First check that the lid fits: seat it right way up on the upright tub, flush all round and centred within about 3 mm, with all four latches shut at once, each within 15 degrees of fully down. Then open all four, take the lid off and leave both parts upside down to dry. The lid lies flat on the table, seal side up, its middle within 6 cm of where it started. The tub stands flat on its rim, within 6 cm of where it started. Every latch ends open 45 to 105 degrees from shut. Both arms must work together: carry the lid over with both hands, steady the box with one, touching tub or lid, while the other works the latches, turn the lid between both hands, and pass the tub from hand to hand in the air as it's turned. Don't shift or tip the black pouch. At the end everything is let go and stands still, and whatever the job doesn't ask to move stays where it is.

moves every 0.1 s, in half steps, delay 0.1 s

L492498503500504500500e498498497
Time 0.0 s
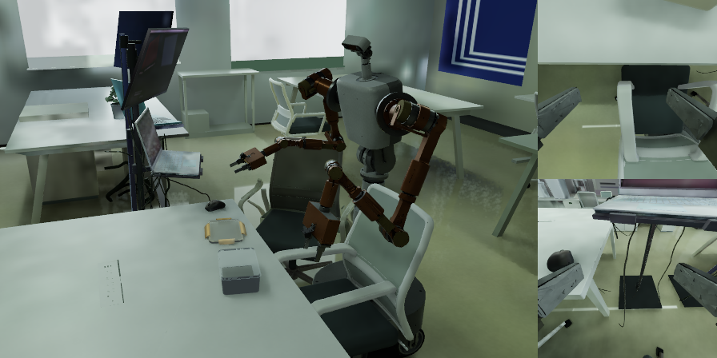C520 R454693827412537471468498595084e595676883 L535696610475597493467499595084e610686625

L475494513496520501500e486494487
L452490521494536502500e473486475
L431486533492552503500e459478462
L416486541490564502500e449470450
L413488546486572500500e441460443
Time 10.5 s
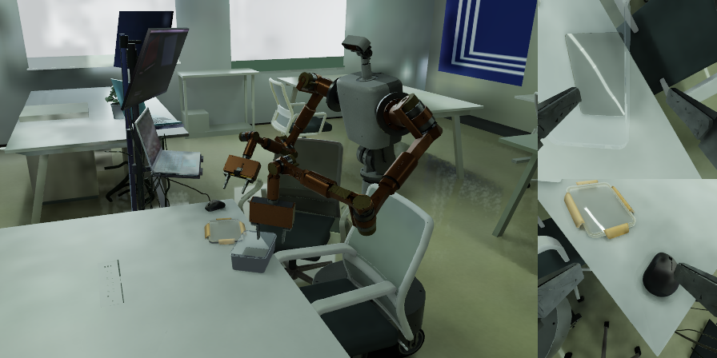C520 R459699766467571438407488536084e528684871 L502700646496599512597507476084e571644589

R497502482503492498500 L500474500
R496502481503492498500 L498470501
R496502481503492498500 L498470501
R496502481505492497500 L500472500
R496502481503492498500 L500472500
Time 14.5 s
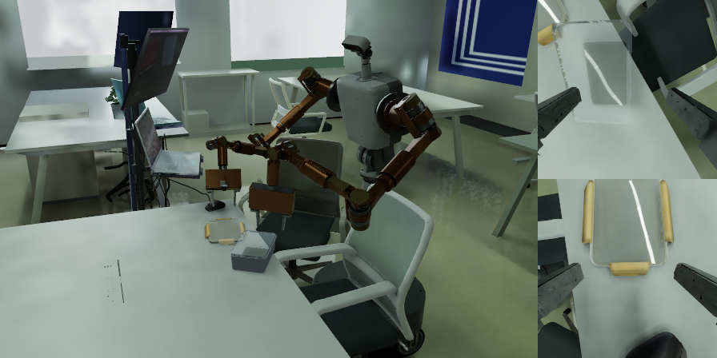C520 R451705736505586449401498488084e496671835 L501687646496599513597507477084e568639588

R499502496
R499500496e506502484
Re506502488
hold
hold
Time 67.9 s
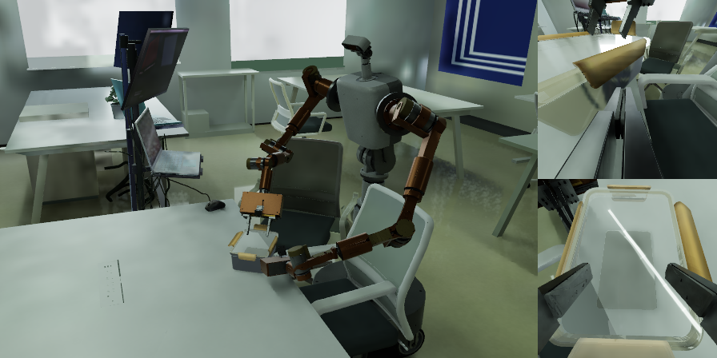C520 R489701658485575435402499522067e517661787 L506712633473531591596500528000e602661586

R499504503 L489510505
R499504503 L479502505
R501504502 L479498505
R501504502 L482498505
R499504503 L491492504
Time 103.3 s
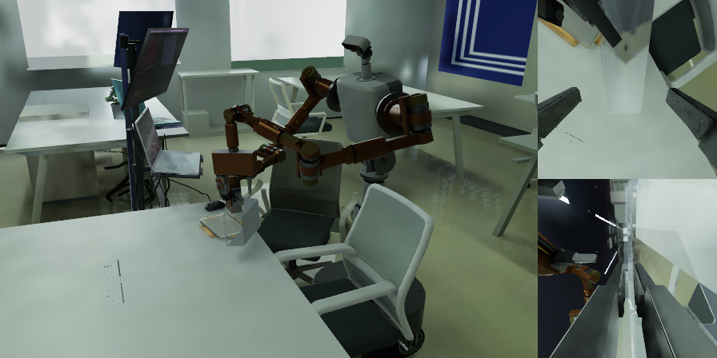C520 R474676679537499407502600500006e509667802 L472662666508600498595492469084e533613623

hold
hold
L502512499
L503524501502502499500
L504528499
L504528499
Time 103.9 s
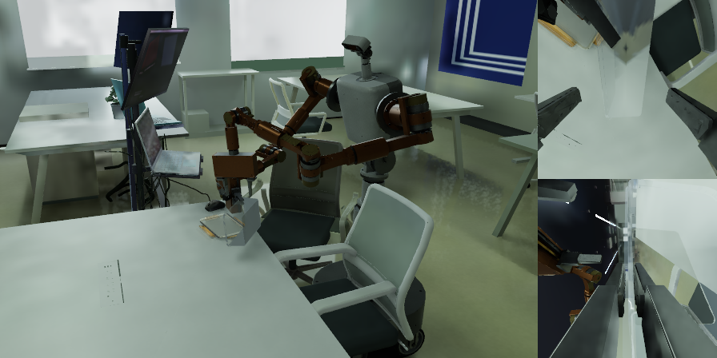C520 R474676679537499407502600500006e509667802 L473665666509600498595491469084e533615623

L503528498501502502500
L503528498
L502518499
L503516501
L503518501
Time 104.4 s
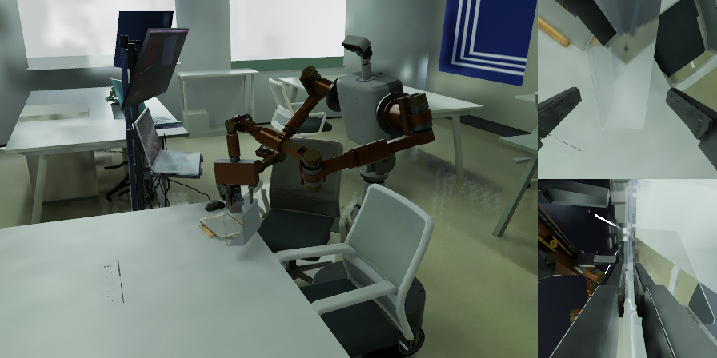C520 R474676679537499407502600500006e509667802 L473672666508600499595492468084e535619622

L502520499
L500518500
L502516499
L502514499
L502512499
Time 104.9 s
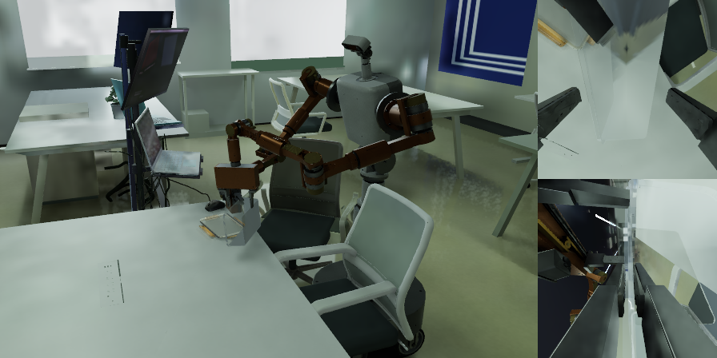C520 R474676679537499407502600500006e509667802 L474676666508600499595492468084e536621621

L500512500
L500512500
L502510499
L503508501
L501506502
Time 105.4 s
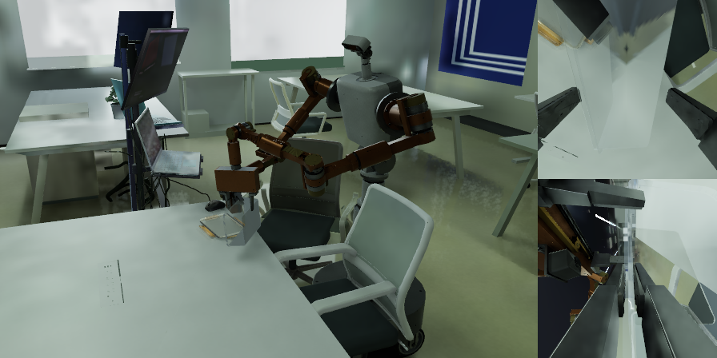C520 R474676679537499407502600500006e509667802 L474679666508600499595492468084e536622621

L500506500
L500506500
L500504500
L500504500
L500506500
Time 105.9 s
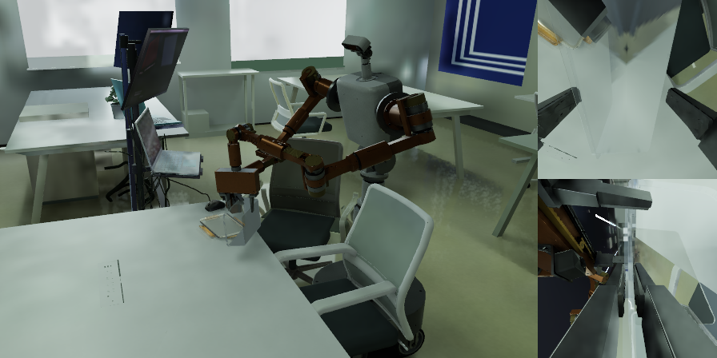C520 R474676679537499407502600500006e509667802 L474680666508600499595492468084e537623621

L502506499
L502504499
L500504500
L500506500
L500506500
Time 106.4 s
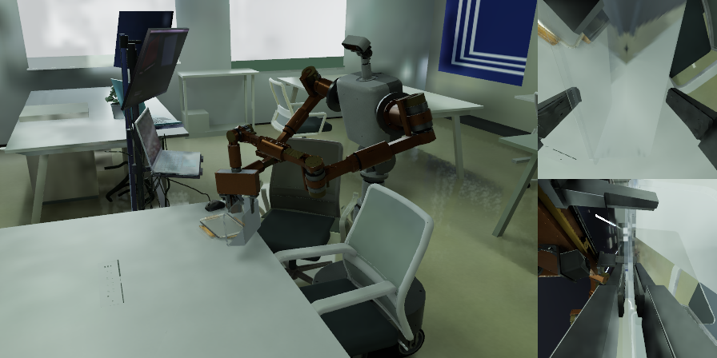C520 R474676679537499407502600500006e509667802 L474681666508600499595492468084e537623621

L500504500
L500504500
L500506500
hold
L500500500500502500480
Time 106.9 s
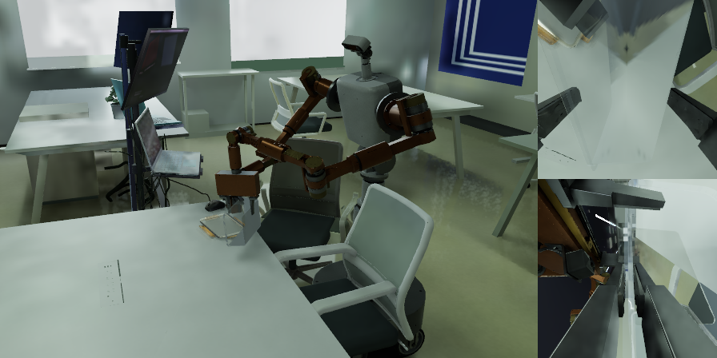C520 R474676679537499407502600500006e509667802 L474682666508600499595492468084e537624621

L500500500500502500480
L502500499500500500493
L500500500500500500494
L500500500500500500494
L500500500500500500494
L500500500500500500504
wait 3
R500502500500500500525
R500500500500500500525
R500500500500500500512
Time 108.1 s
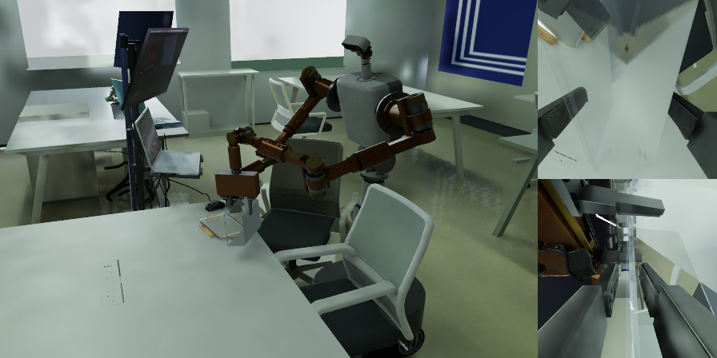C520 R474676679537499407502600500024e509667803 L474683666508600499594492468070e537624621

hold
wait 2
R491500528
R478502556
R472504568
R482504544
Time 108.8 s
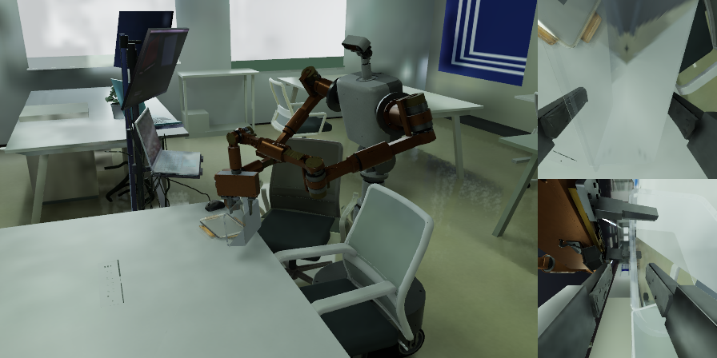C520 R471675687537499407502600499030e509669807 L474683666508600499594492468070e537624621

R482492541500500500540
R479478554500500500540
R478476556498500501536
R486490532500500500515
R485460535
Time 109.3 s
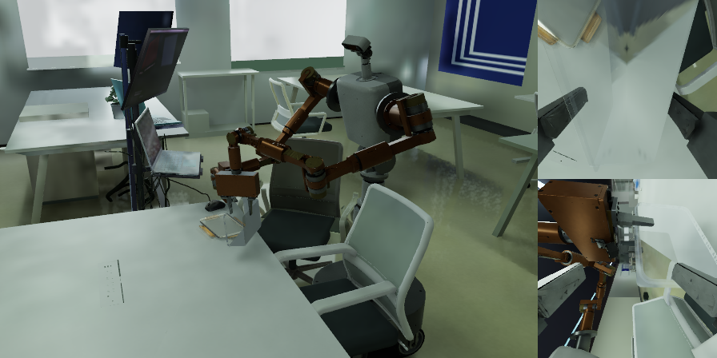C520 R466672698537498407502600499082e507672815 L474683666508600499594492468070e537624621

R479424554
R488448535
R494488512
hold
hold
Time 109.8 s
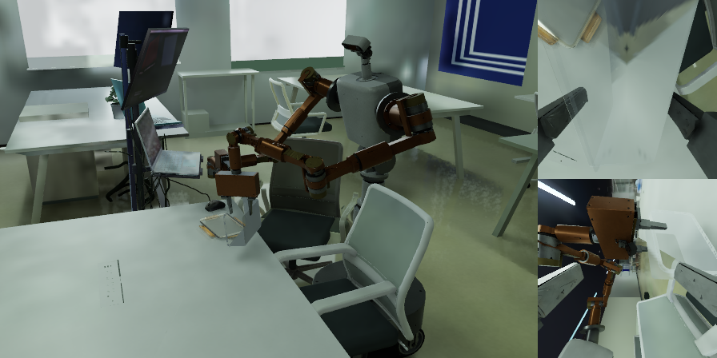C520 R462662706536498407502600499085e505672820 L474683666508600499594492468070e537624621

hold
L505500489499484498500
L510500479501468497500
L510500476501462497500
L509500474499462498500
L507502475501464497500
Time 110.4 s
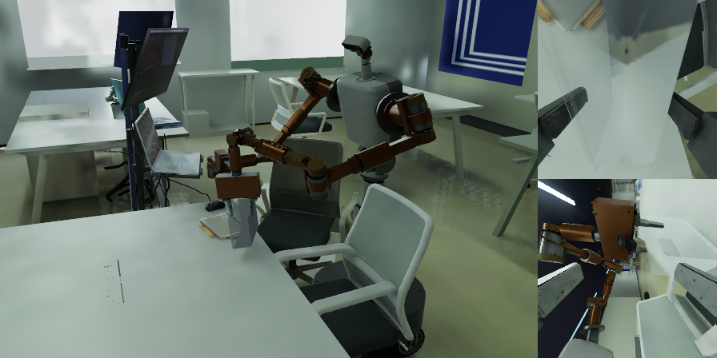C520 R462662706536498407502600499085e505672820 L476683662510600501599490490070e539625619

L507502475501464497500
L507500475499462496500
L507502475501462494500
L506502477501462494500
L505500475501464494500
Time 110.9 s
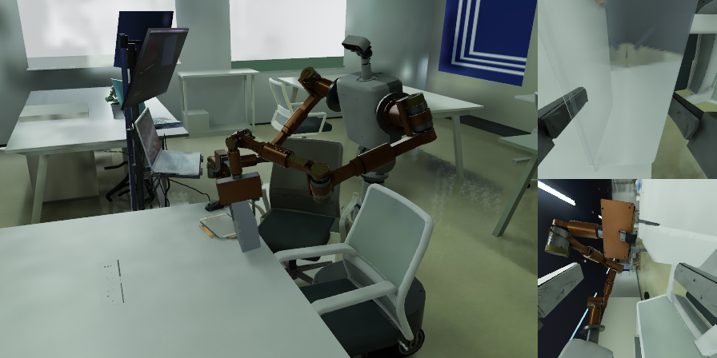C520 R462662706536498407502600499085e505672820 L477683656512599505596487525070e541627614

L505502475503464493500
L506502474504462492500
L505502472504462492500
L503502473504464495500
L503502476505464494500
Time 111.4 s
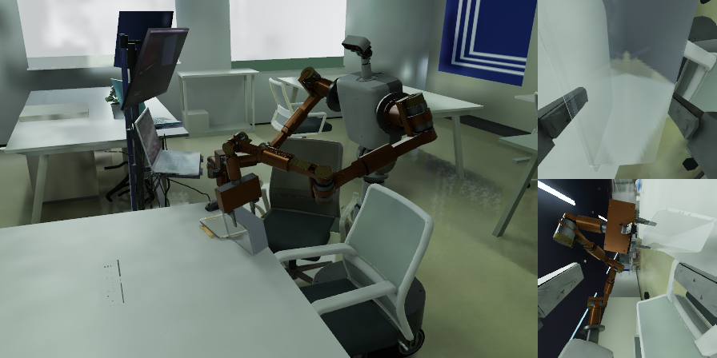C520 R462662706536498407502600499085e505672820 L478683650516598513581480556070e544628610

L503504473507464493500
L503504473509464492500
L502502472510464490500
L501504473510464490500
L502504474513466491500
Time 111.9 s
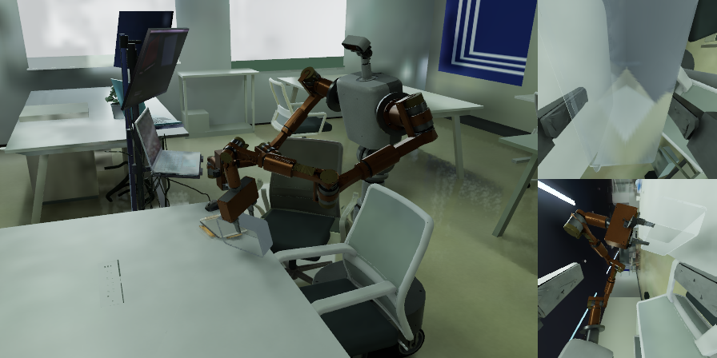C520 R462662706536498407502600499085e505672820 L479684642517595527553468579070e547630605

L501502484508482494500
L501502484509480496500
L501504477513470494500
L502504482509482496500
L502504482509482496500
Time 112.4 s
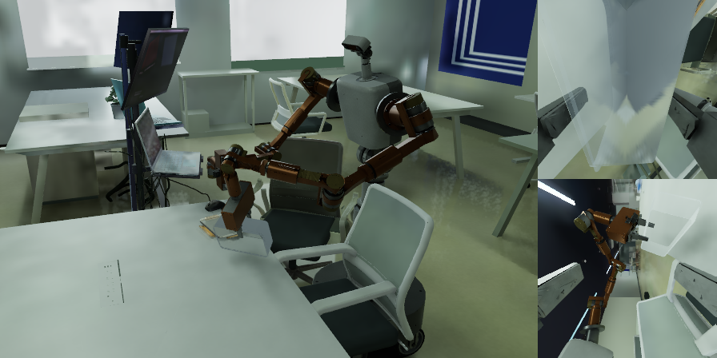C520 R462662706536498407502600499085e505672820 L480685636515591539533458585070e551632600

L502506479515472494500
L501502487510480498500
L502506482510480498500
L500506478515472497500
L501506484510480498500
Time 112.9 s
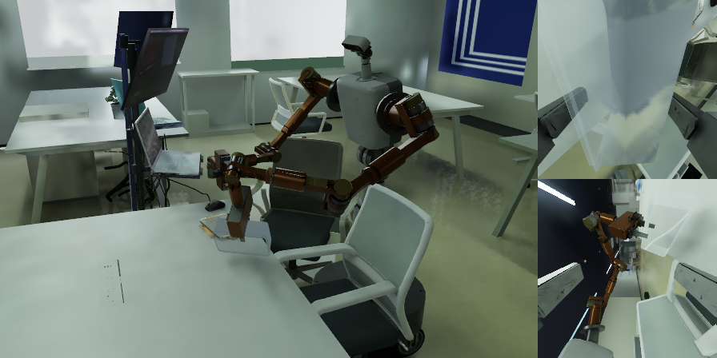C520 R462662706536498407502600499085e505672820 L479686633509586551516449584070e556634596

L502508482509480499500
L498508477513472498500
L502508482509480499500
L500508483510480500500
L497510478516472501500
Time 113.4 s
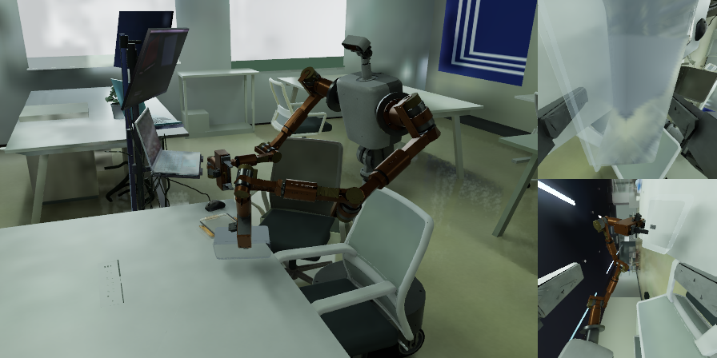C520 R462662706536498407502600499085e505672820 L480688628499580559498441580070e564639590

L500510483510480500500
L503510483511480502500
L498510480517474503500
L503510486513482501500
L501512484512480504500
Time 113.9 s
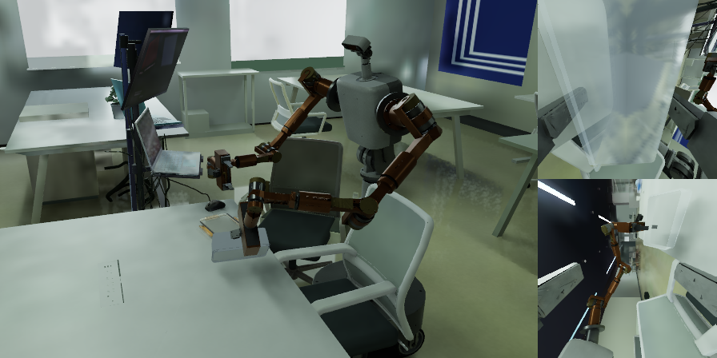C520 R462662706536498407502600499085e505672820 L479690623484573567482431570070e574645586

L496512481516474506500
L503514486511482502500
L501512484512482504500
L497514482518474509500
L501514487513482505500
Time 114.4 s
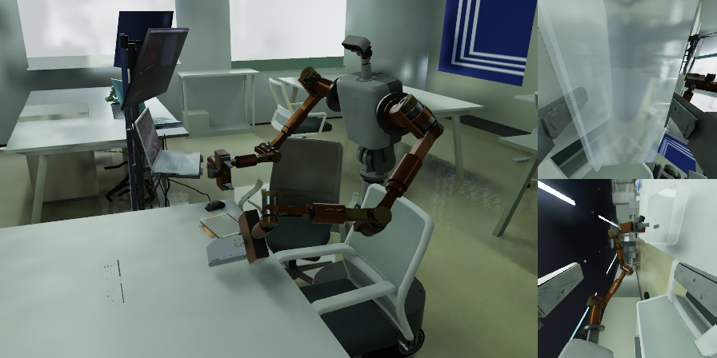C520 R462662706536498407502600499085e505672820 L478692619467562571474422557070e584651584

L501516487513482505500
L496516483517476510500
L501516487512482506500
L502520492508488504500
L498522494509488506500
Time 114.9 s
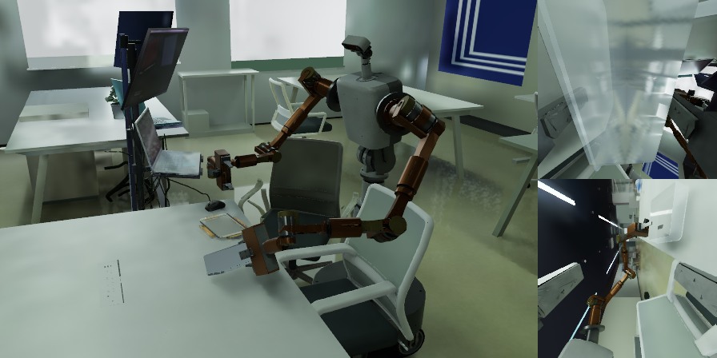C520 R462662706536498407502600499085e505672820 L478697615451552570469415542070e595658585

L500528493510486508500
L500524493509488506500
L501512497504494502514
L500502500500498500514
L500498500500500500506
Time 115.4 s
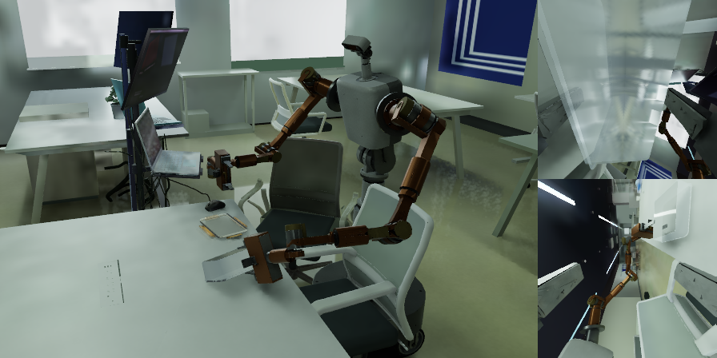C520 R462662706536498407502600499085e505672820 L478701613443545569470411534081e599663588

hold
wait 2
L503512498
L505524494
L507528493
L505526494
